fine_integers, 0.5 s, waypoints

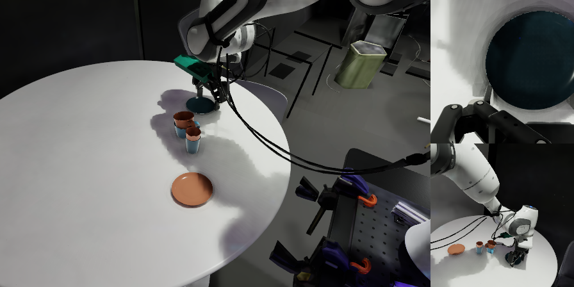R 672 -259 1, 0 0 -100, 94 -34 0, 87. Camera 338 429 519, 28 -68 -68, -88 -46 10
67152,-25914,67,25676,18096,-47,8695

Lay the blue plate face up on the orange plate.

67004,-24784,1842,25679,18089,-45,8233
